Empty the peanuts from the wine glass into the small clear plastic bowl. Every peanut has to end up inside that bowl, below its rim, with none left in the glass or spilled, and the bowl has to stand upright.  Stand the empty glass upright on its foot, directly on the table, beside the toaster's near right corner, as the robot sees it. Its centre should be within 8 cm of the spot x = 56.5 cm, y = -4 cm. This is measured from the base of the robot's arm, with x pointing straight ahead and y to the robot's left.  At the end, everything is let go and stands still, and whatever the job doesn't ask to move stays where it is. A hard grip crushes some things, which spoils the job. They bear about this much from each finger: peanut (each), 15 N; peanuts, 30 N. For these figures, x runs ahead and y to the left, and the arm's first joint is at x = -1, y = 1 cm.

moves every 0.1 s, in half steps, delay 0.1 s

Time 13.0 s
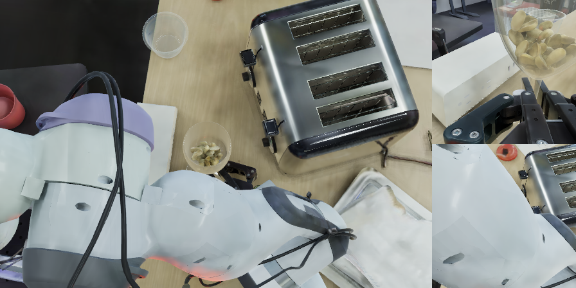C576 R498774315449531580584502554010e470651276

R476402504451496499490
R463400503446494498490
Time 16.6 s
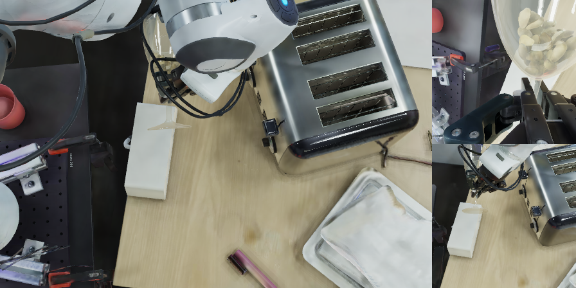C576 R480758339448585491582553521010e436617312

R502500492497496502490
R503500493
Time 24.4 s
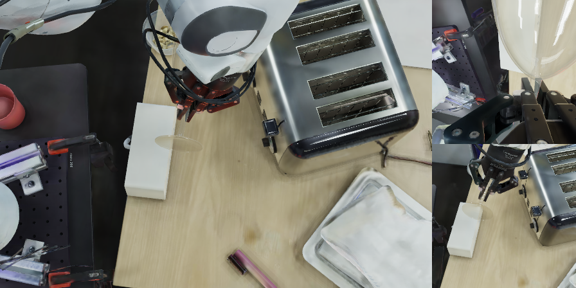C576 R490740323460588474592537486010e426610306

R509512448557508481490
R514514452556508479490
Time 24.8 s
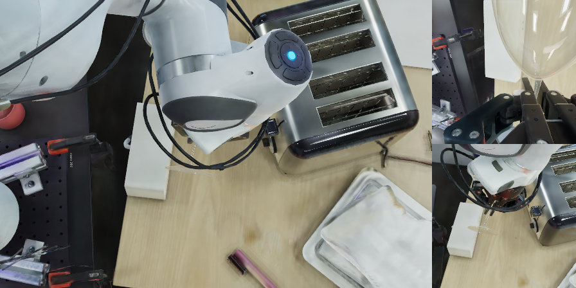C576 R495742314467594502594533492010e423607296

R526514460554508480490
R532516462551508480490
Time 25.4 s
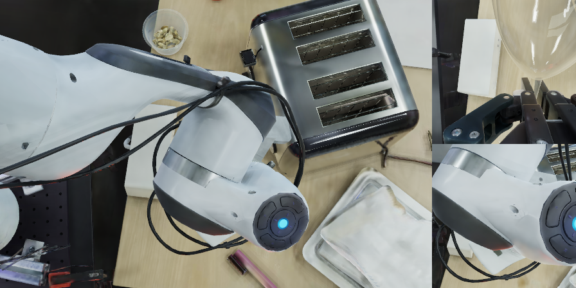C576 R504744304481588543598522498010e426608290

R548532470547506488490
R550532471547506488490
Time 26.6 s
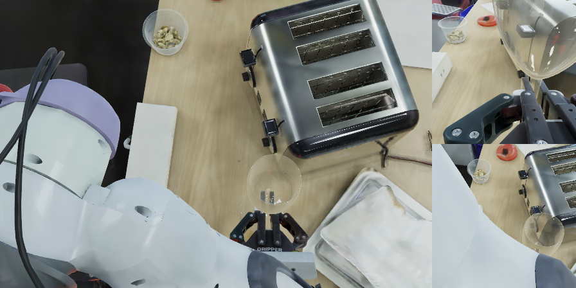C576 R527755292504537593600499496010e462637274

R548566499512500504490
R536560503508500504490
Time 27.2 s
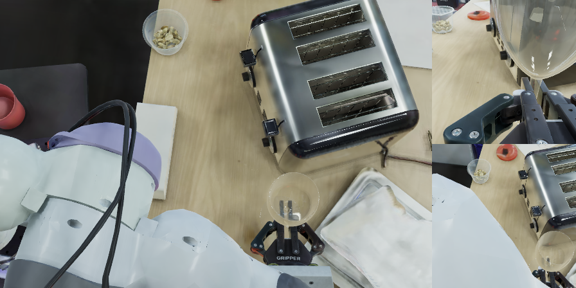C576 R535768291504532595600497497010e470654269

R504526502504504507490
R502524503504504507490
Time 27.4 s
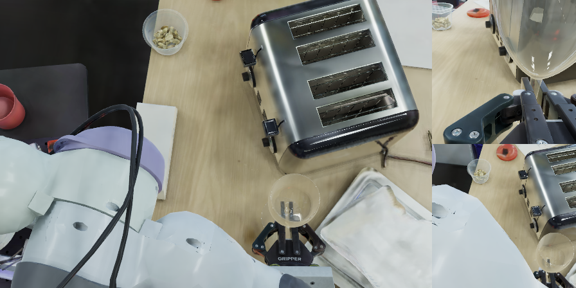C576 R536771291503532595600497497010e471656269

R501520504504504507490
R501518504503504505490
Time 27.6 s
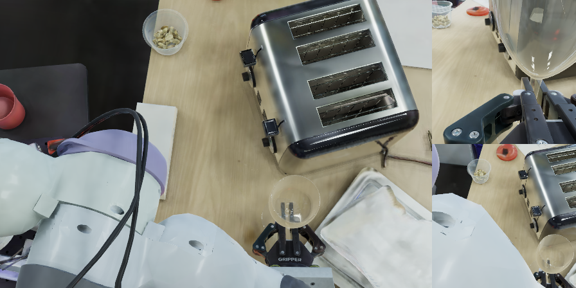C576 R536772291503532595600498497010e471658268

R501518504503504505490
R501518504503504505490
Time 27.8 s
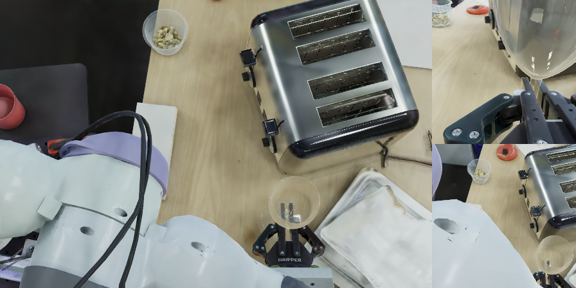C576 R536774291503531595600498497010e472659268

R499514506503504505490
R499510506503504505490
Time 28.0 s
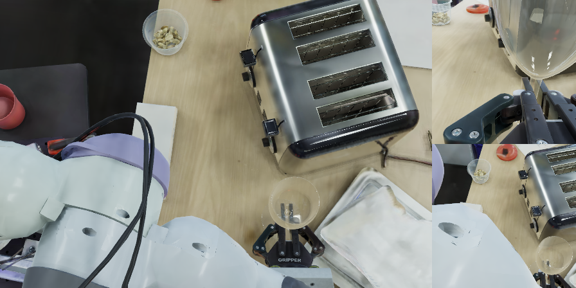C576 R536775291503531595600498497010e472660268

R499508506503504505490
R498508504502504506490
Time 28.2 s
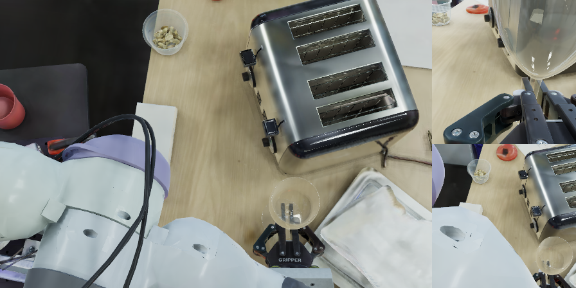C576 R536775291503531595600497497010e472660268

R498508504502504506490
R498508504502504506490
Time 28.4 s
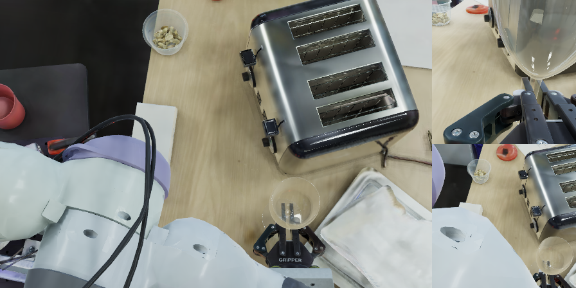C576 R537775291503531595600497497010e472660267

R496508505502504506490
R496508505502504506490
R496508505502504506490
R496508505502504506490
R496508505502504506490
R497508502502504506490
R497508502501504504490
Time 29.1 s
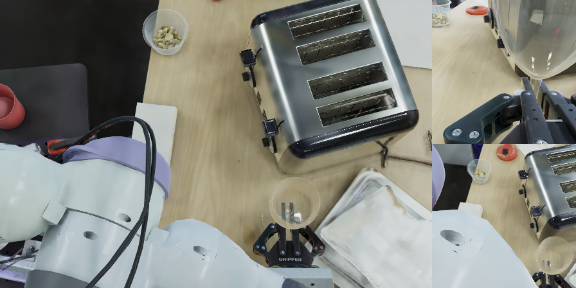C576 R537775291504530595600498497010e472661267

R497508502
R497506502
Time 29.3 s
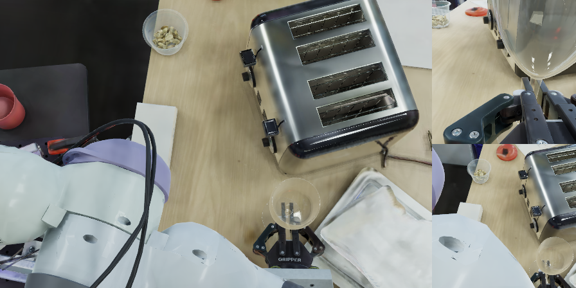C576 R537775291504529596600498496010e472661267

R497506502
R497506502
R497506502498502504535
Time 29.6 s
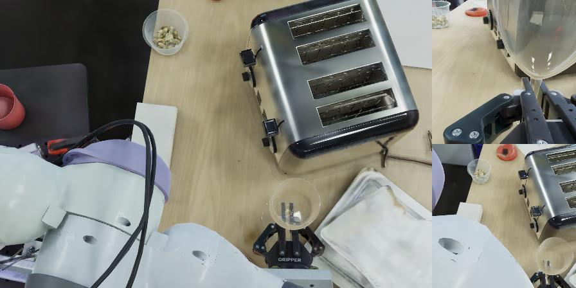C576 R537775291504529596600498496010e472661266

R497506502498502504535
R497506502498502504534
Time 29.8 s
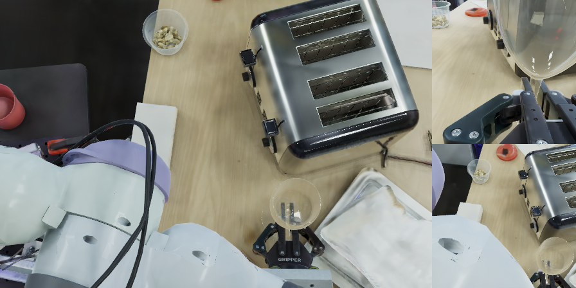C576 R536775291504529596600498496015e472661266

R498504501498502504525
R500502500498502504517
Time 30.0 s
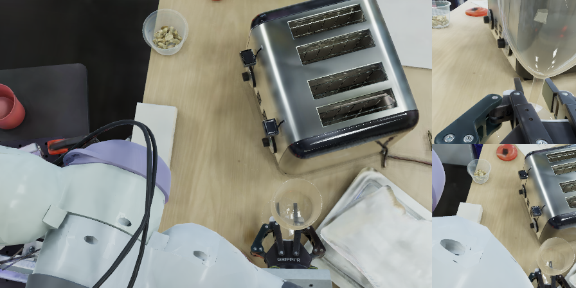C576 R536776291504529596600498496032e472661266

R500500500498502504508
hold
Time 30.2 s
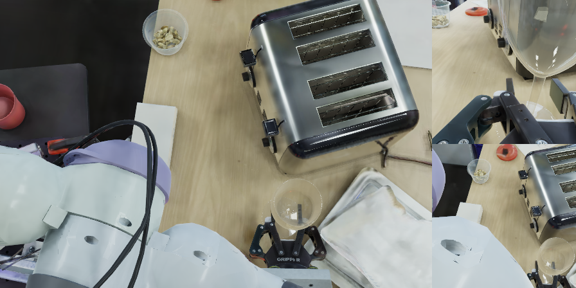C576 R536776291504529596600499496045e472661266

hold
hold
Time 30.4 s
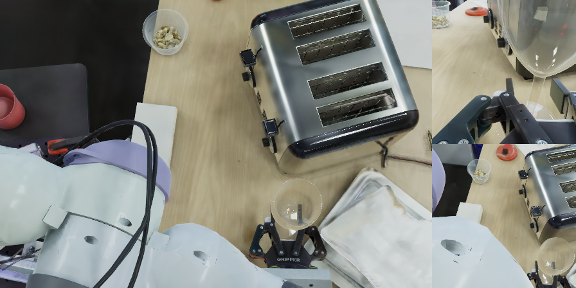C576 R536776291504529596600499496045e472661266

hold
hold
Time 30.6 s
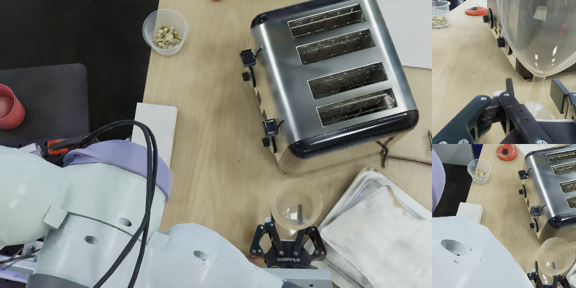C576 R536776291504529596600499496045e472661266

hold
hold
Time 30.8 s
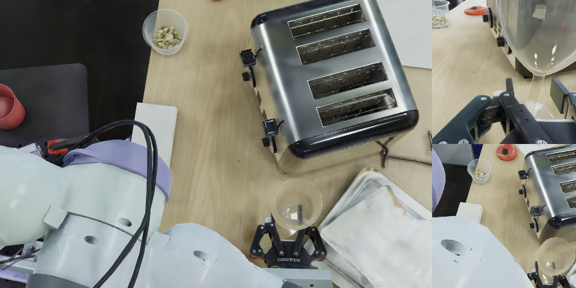C576 R536776291504530595600500496045e472661266

R498490482
R496484462
R496478445
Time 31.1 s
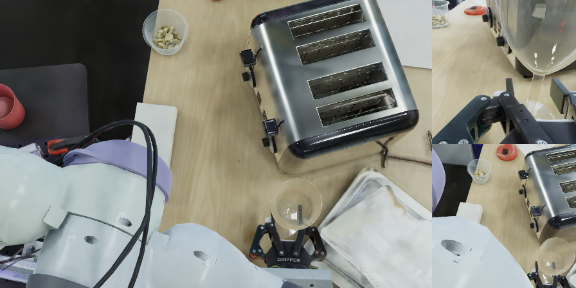C576 R536776291504530595600500495045e472661266

R495472436
R494470437
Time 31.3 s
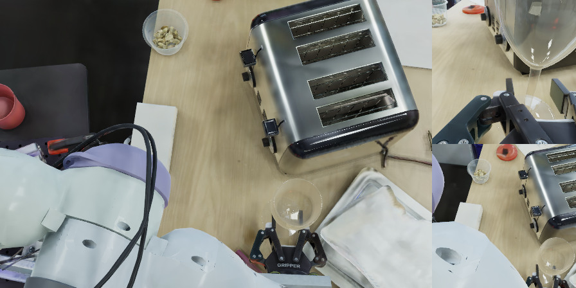C576 R537776287506530595600500493045e471661265

R491472448500494500500
R489478466501492502500
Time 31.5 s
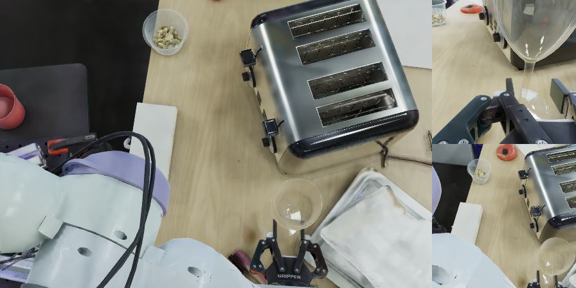C576 R537774283508531595600500492045e471661263

R489480473501492502500
R488482479501492502500
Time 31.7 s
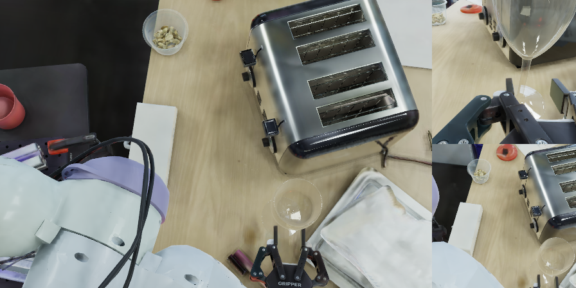C576 R537773280508531595600499492045e470660262

R489482476503492501500
R488482475503492501500
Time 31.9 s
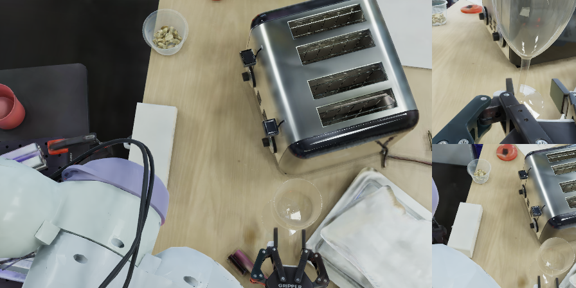C576 R537773279508531595600499492045e470660261

R488482472503492501500
R487484470501492502500
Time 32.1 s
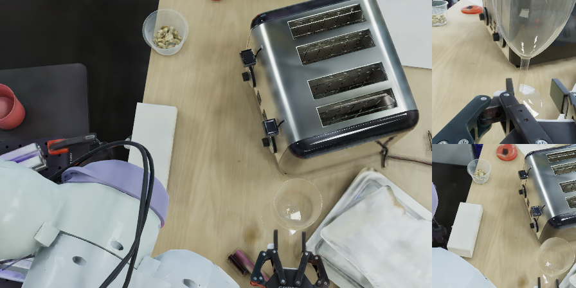C576 R537772278508531595600499492045e470660261

R489486476501492502500
R489488483501492502500
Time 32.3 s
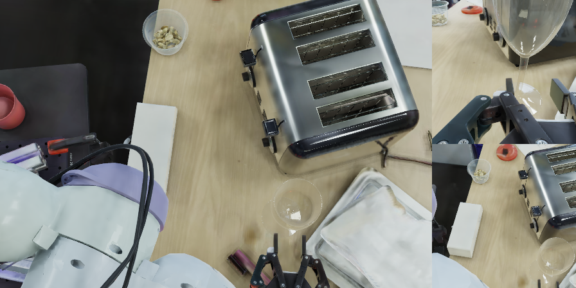C576 R537772277508531595600499492045e470660260

R488490489501492502500
R487490492501490502500
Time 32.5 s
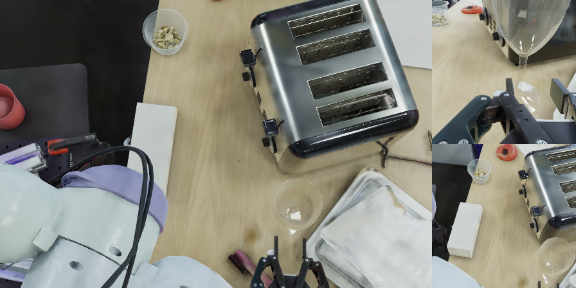C576 R537772276508531595600499492045e470660260

R488490493501490502500
R488490493501492502500
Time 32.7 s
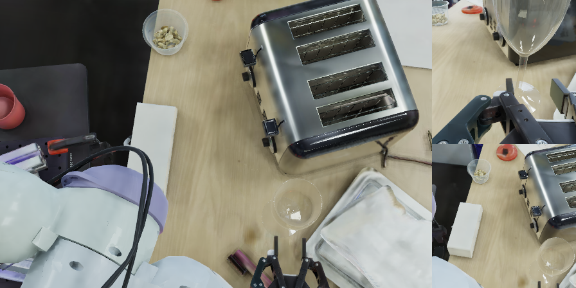C576 R537772276508531595600499492045e470660260

R488492493501492502500
R488492493501492502500
R488492493501492502500
R488492493501492502500
R488492493501492502500
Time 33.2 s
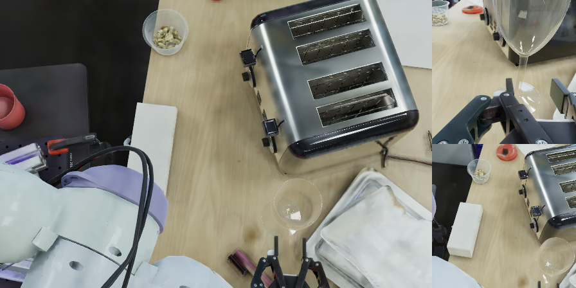C576 R537771276507531595600499492045e470660260

R490494492501494502500
R494496494
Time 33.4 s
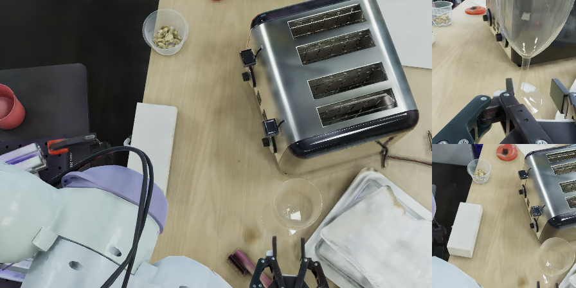C576 R536771276506531595600499494045e470660259

R498500497
hold
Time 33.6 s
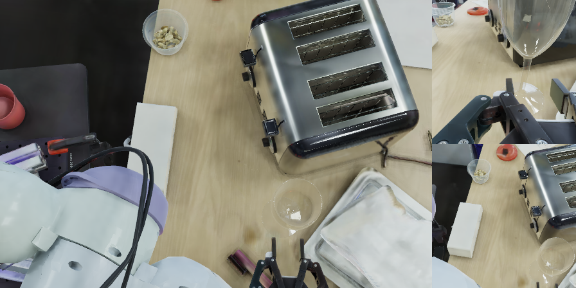C576 R536770275505531595600500495045e470660259

hold
hold
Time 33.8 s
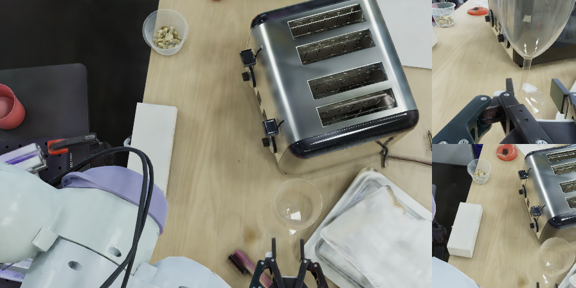C576 R536770275505531595600500495045e470660259

hold
hold
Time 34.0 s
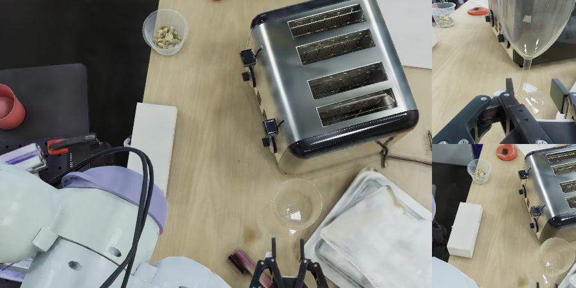C576 R535770275505530595600500495045e470660259

hold
R499504498
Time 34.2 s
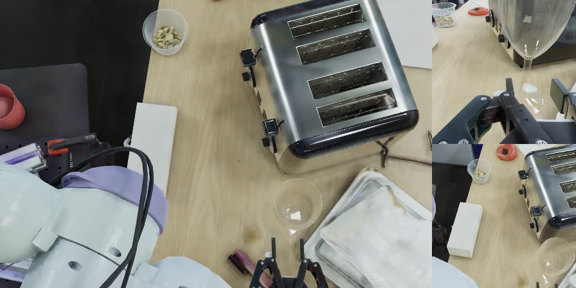C576 R535770275505530595600500495045e470660259

R499504498
hold
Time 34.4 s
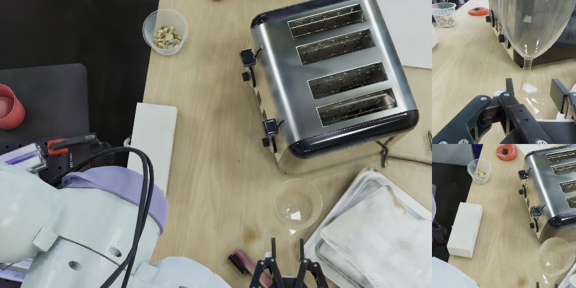C576 R535770275505530595600500495045e470660259

hold
hold
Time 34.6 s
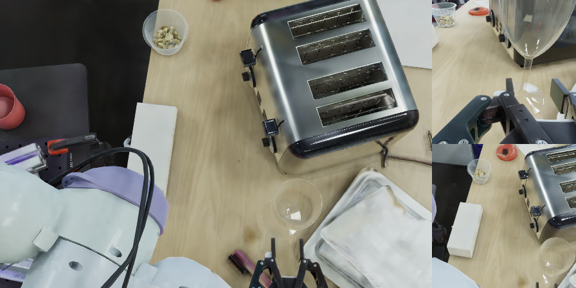C576 R535770275504530595600500495045e470661259

hold
hold
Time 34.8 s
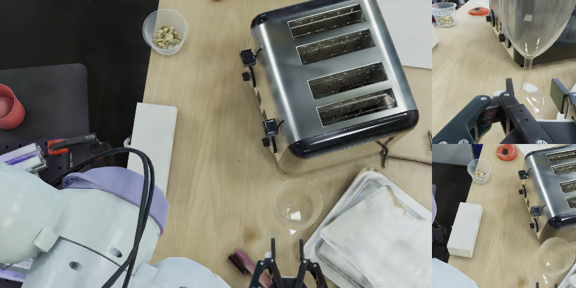C576 R535770275504530595600500495045e470661259

done
